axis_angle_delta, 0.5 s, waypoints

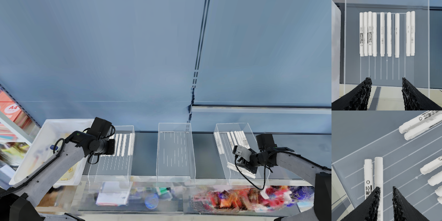R 306 -329 43, 25 36 -90, 88 -47 6, 20. L 321 317 157, 40 1 -92, 4 -100 0, 44. Camera -67 38 890, 65 1 -76, 1 -100 -1

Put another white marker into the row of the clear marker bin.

right position: -0.2 0.3 0.9; rotation: 0.29 -0.80 0.52 3.4; gripper: 1.9
left position: -0.8 0.1 0.2; rotation: 0.47 -0.68 0.56 1.2; gripper: 4.5
